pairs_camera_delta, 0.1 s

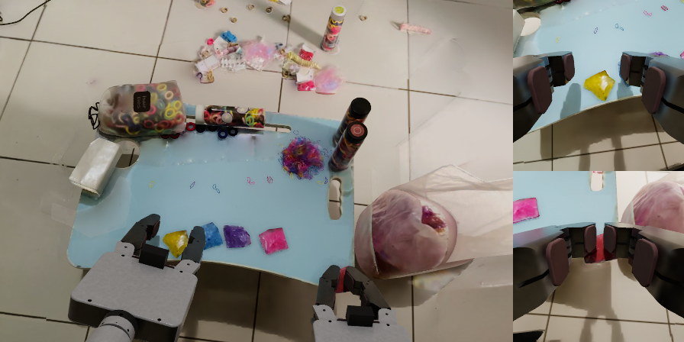R 170 206 857, 2 -39 92, 99 10 2, 22. L -159 115 838, 7 -32 94, 95 30 3, 76. Base. Camera 884, 5 -37 -93

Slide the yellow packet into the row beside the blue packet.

R: position x=+1 y=+10 z=-4 rotation rx=+0.0 ry=+0.4 rz=+0.7 grip=+1 | L: position x=+6 y=-14 z=-10 rotation rx=-5.0 ry=-1.0 rz=+18.6 grip=+26 | base forward=+0 left=+0 turn_left=+0.0
